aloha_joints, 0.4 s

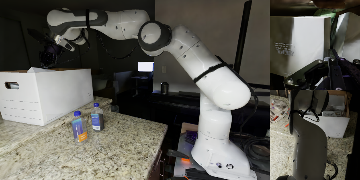R joints 5 39 10 -53 7 124 92, 845 203 384, 46 29 -84, 87 5 50, 0. Camera 109 525 407, 44 -87 -24, -89 -45 -2
[0.088, 0.688, 0.174, -0.921, 0.115, 2.167, 1.613, 0.00]

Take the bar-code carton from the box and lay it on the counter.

[-0.034, 0.540, 0.261, -1.171, 0.283, 2.207, 1.460, 0.00]
